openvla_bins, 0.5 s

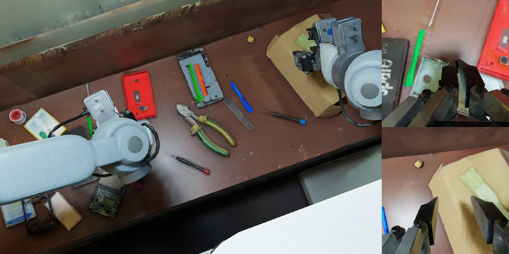R 249 -168 975, -15 -31 94, 96 -26 6, 39. L -179 -15 1006, -22 -15 96, 87 -49 12, 5. Camera 1029, 0 -24 -97

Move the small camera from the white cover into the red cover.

128 128 128 128 128 128 101 158 92 140 127 130 137 3
